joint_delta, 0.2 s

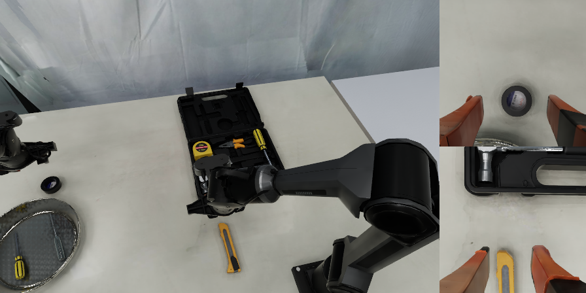R joints 54 92 -46 -24 46 72, 211 -100 87, 30 -7 -95, 1 -100 8, 37. L joints 9 104 -66 9 30 -13, 415 358 121, 42 9 -90, 19 -98 -1, 61. Camera -92 -15 717, 60 -15 -78, -21 -98 2

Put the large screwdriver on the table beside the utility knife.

R429525445531523405501 L500500500500500500501
